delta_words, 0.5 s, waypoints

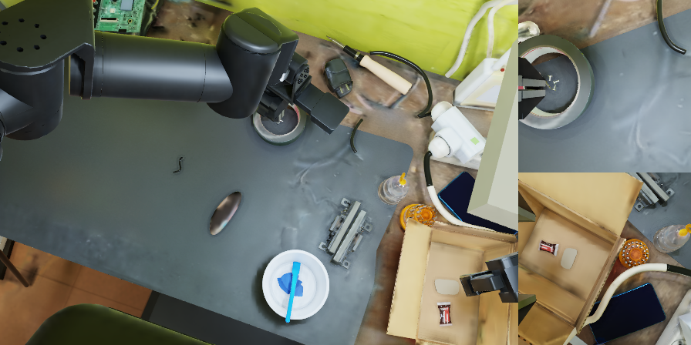R 336 694 38, -1 100 0, 96 0 28, 69. L 31 819 347, 3 100 2, -61 3 -79, 4. Camera 873, 0 96 27, 100 0 0

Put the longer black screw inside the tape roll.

R right 0 tipaway 0 open 1 L right 16 down 2 tipnear 1 cw 1 tipleft 1 close 4
